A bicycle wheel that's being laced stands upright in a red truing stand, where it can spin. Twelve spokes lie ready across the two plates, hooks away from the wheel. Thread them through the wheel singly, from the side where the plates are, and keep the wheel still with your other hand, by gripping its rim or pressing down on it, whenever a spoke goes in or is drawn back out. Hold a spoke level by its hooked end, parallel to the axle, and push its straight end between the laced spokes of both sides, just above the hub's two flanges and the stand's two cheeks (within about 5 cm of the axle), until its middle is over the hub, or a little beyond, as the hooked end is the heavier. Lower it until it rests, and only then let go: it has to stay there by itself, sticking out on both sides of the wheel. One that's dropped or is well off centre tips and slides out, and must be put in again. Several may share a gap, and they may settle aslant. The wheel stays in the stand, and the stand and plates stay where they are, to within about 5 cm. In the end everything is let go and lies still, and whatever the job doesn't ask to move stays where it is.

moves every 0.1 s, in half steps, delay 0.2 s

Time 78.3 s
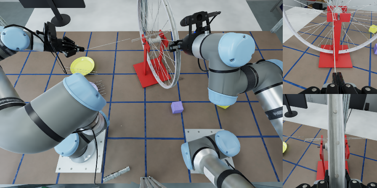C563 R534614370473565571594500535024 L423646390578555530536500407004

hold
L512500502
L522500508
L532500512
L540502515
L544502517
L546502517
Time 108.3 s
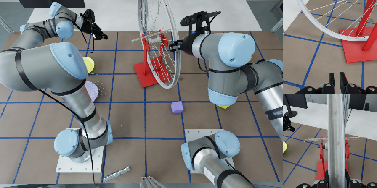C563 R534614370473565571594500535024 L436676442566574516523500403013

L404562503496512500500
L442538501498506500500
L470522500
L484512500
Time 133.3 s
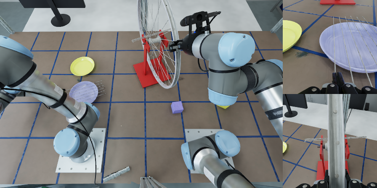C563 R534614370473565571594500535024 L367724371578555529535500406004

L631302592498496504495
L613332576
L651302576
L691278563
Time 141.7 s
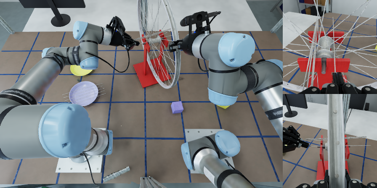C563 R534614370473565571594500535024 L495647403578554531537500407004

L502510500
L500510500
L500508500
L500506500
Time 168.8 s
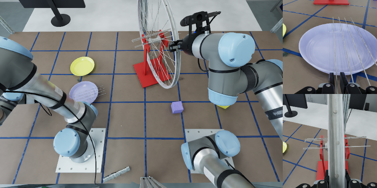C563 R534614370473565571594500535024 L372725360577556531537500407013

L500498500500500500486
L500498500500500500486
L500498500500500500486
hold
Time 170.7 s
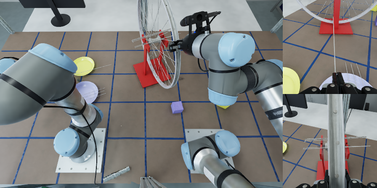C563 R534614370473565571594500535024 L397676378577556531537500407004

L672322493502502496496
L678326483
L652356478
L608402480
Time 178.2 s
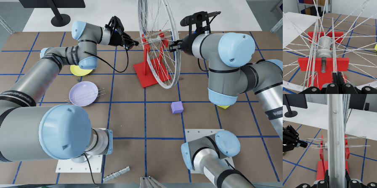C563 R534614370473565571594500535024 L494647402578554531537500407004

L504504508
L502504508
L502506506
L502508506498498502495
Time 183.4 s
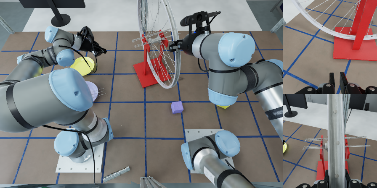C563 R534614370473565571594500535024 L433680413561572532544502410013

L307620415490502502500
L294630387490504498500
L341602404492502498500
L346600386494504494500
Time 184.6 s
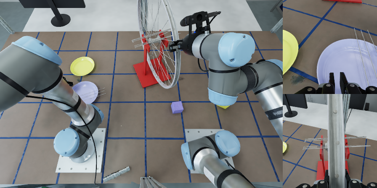C563 R534614370473565571594500535024 L380715372569567526539495408013

L475520402518500482500
L483514424516500486500
L489508446512500490500
L493504466508500494500
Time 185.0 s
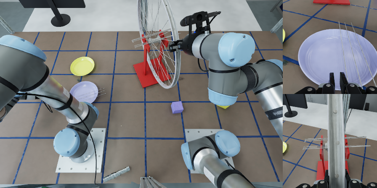C563 R534614370473565571594500535024 L376719358575559530538498408013

L496502480
L498500490
L498500494
hold
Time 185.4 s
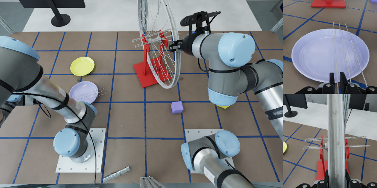C563 R534614370473565571594500535024 L375719354576556532538501408013

hold
hold
hold
hold
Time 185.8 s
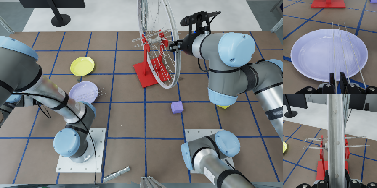C563 R534614370473565571594500535024 L375719354576556532538501408013

L500510502
L502530502
L502540502
L502536502
L502526500
L502514500
L502508500
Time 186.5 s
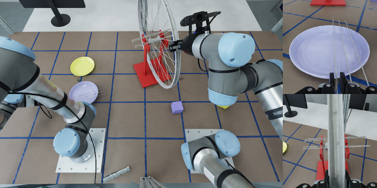C563 R534614370473565571594500535024 L375724354576556532538500408013

hold
hold
hold
hold
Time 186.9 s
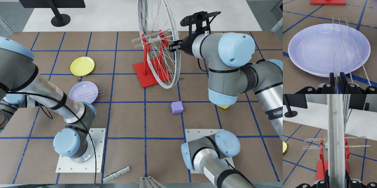C563 R534614370473565571594500535024 L375724354576556532538500408013

hold
L500498502500500498486
L498498502500500498486
L498498500500500500486
hold
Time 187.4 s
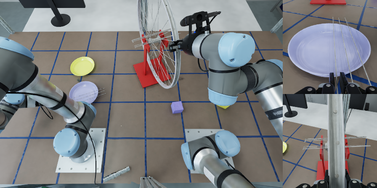C563 R534614370473565571594500535024 L376724354577556532538500408009

L498500500500500500495
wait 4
L502484510
L513440536498500502496
L535374573
L572296611
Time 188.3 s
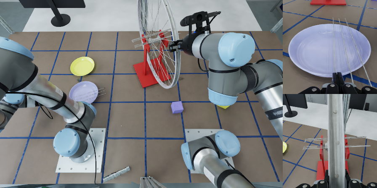C563 R534614370473565571594500535024 L375723355577556532538500408004

L567318597
L614264608
L595320577
L647270578
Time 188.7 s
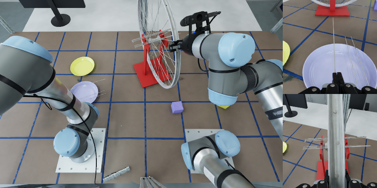C563 R534614370473565571594500535024 L384699368576557531538500408004

L621322554
L671278547500502498496
L636330530
L674302517502504498496
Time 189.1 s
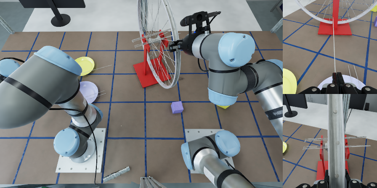C563 R534614370473565571594500535024 L397678375576557531538500408004

L686304499502504496496
L650346494
L628374486
L582422489
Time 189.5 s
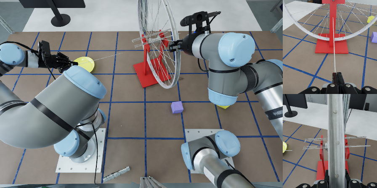C563 R534614370473565571594500535024 L417655377577556530537500407004

L550454491
L528474496
L514488498
L508494498
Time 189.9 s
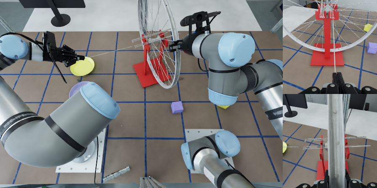C563 R534614370473565571594500535024 L426646376578555530536500407004

L504496500
hold
hold
hold
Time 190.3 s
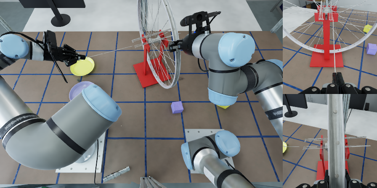C563 R534614370473565571594500535024 L427645376578555530536500407004

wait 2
L510502504
L522502508
L532502512
L540502513
L544502515
L546502517
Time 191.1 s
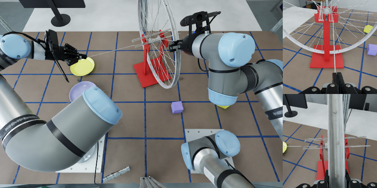C563 R534614370473565571594500535024 L431645377578555530536500407004

L546502517
L544502515
L544502515
L544502515
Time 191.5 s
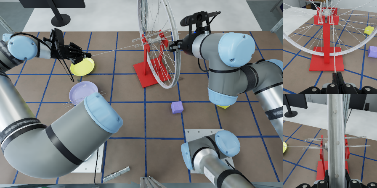C563 R534614370473565571594500535024 L435645379578555530536500407004

L546502515
L546502515
L546502517
L546502517
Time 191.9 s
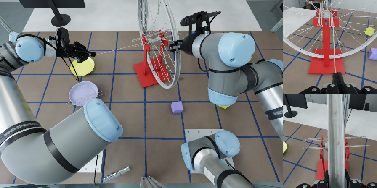C563 R534614370473565571594500535024 L441645381578555530536500407004

L546504517
L544504515
L544504515
L544502515
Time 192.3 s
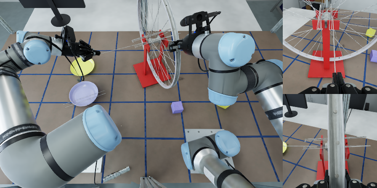C563 R534614370473565571594500535024 L446645383578555530536500407004

L546502515
L546502515
L546504517
L546504517
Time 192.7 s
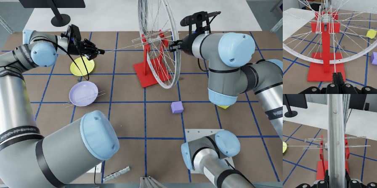C563 R534614370473565571594500535024 L452645385578555530536500407004

L546504517
L544504515
L544504515
L544504515
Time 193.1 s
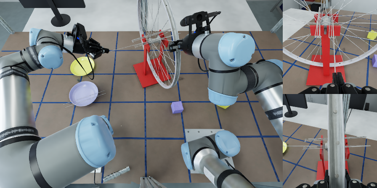C563 R534614370473565571594500535024 L458645387578555530536500407004

L544504515
L546504517500500498496
L546504517
L546504517
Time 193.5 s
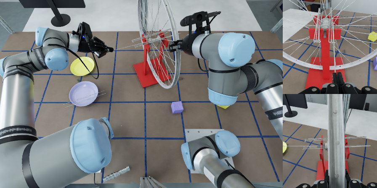C563 R534614370473565571594500535024 L462645389578555530536500407004

L546504517
L544504515
L544504515
L544504515
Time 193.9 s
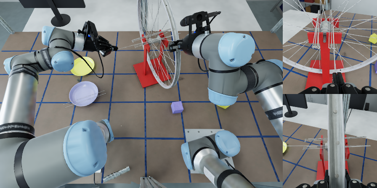C563 R534614370473565571594500535024 L468645391578554530536500407004

L544504515
L546504515
L546504517
L546506517
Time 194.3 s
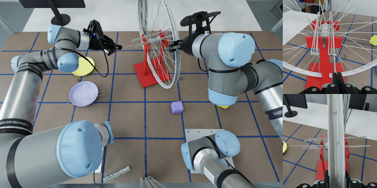C563 R534614370473565571594500535024 L473645393578554530536500407004

L546506517
L542504515
L542504517
L542502517
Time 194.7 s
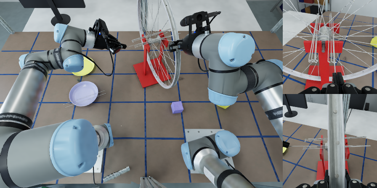C563 R534614370473565571594500535024 L479645395578554530536500407004

L542502517
L542502515
L538502515
L536502513
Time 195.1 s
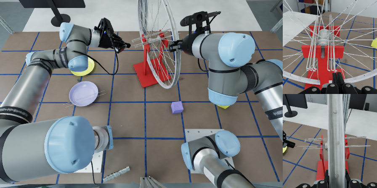C563 R534614370473565571594500535024 L484645397578554530536500407004

L532502514
L528502512
L526502512
L524502510
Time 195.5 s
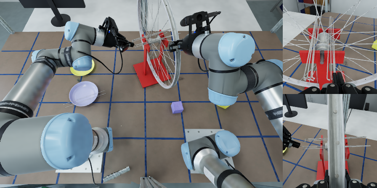C563 R534614370473565571594500535024 L489645399578554530536500407004

L522502510
L518502508
L514502508
L512504508
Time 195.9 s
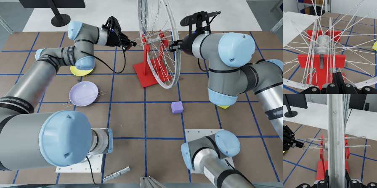C563 R534614370473565571594500535024 L491645400578554530536500407004

L510504508
L508506508
L508506508
L506506508
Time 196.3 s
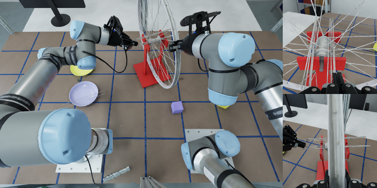C563 R534614370473565571594500535024 L493646401578554530536500407004

L506506508
L506506508
L504506508
L504506508
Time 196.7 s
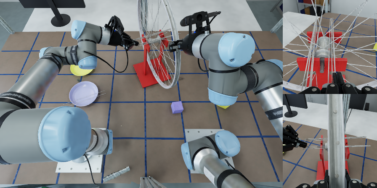C563 R534614370473565571594500535024 L494646401578554530536500407004

L504506506
L504506506
L504506506
L504506506
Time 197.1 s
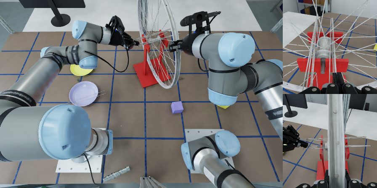C563 R534614370473565571594500535024 L494647402578554530536500407004

L504508504500498502496
L504508504
L502508502498498504496
L502508502
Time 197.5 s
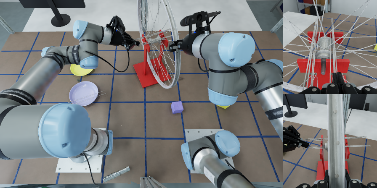C563 R534614370473565571594500535024 L495647403578555531537500407004

L500508502
L500504502
L500504500
L500504500
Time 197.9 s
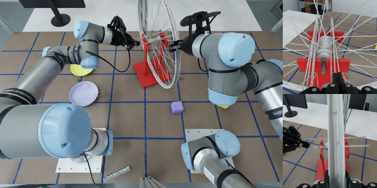C563 R534614370473565571594500535024 L495647403577556531537500407004

hold
hold
hold
hold
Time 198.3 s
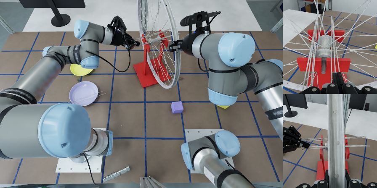C563 R534614370473565571594500535024 L495648403577556531537500407004

hold
L500500500500500500514
L500500500500500500509
L500488500500500500509
L500476500500500500509
L500462500
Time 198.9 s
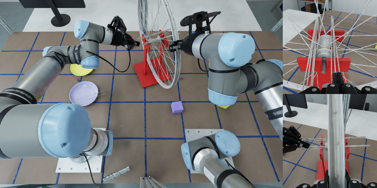C563 R534614370473565571594500535024 L495648403577556530537499407012

L500452500
L500448500
L500458500
L500468500
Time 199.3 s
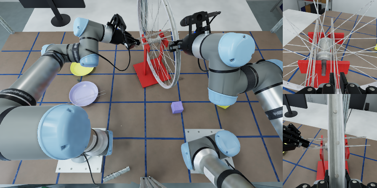C563 R534614370473565571594500535024 L495644403577556530537499407013

L500480500
L500486500
L500492500
L500494500
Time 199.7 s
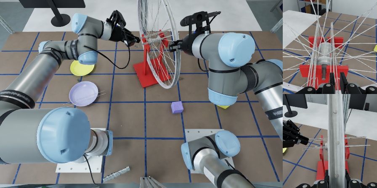C563 R534614370473565571594500535024 L495641403577556530537499407013

L500494500
hold
hold
hold
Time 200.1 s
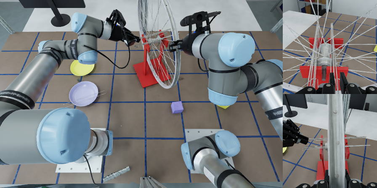C563 R534614370473565571594500535024 L495640403577556530537499407013

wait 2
L494506504
L476518510500498504500
L450536523500498506500
L417560537500494512500
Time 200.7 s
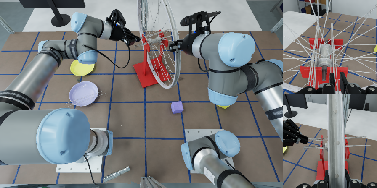C563 R534614370473565571594500535024 L494640403577556531537500407013

L381586548498492516500
L345608554496490520500
L311628555494490522500
L281646547492490524500
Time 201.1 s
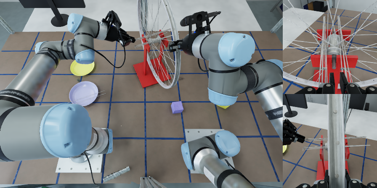C563 R534614370473565571594500535024 L482649409572561533540502408013

L322618531494492518500
L304628517492492518500
L288636501490494518500
L328610495490496514500
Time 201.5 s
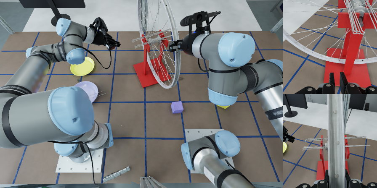C563 R534614370473565571594500535024 L458664414565568534543504410013

L304624479488496514500
L287636455488498512500
L329610459490498508500
L311622437488500506500
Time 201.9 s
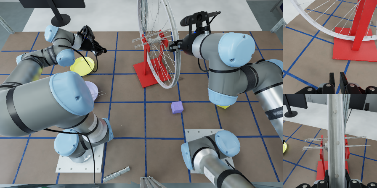C563 R534614370473565571594500535024 L434679412560573532544503410013

L305626413488500504500
L292636385486502500500
L337608400490502500500
L344606382492504496500
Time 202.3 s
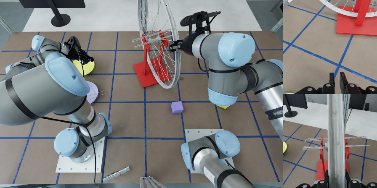C563 R534614370473565571594500535024 L410693403558576529544500410013

L356600366494504490500
L360600346496506486500
L369596330500506482500
L389586324504506478500
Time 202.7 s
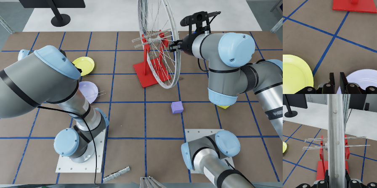C563 R534614370473565571594500535024 L394704390560576526543497410013

L411574327508504476500
L432560337512504474500
L452548351516502474500
L468536366518502476500
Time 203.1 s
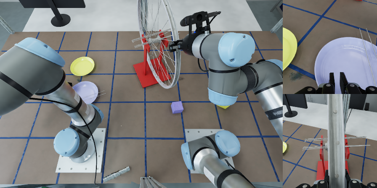C563 R534614370473565571594500535024 L379715367568569526540495409013

L480526386518502478500
L489518406518500482500
L495512426516500486500
L499508448512500490500
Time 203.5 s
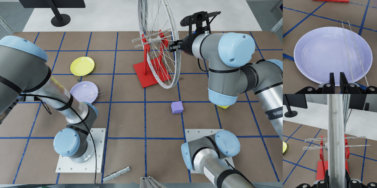C563 R534614370473565571594500535024 L376718354573561530539497408013

L501504466508500492500
L502502480504500496500
L502502490
L502502494
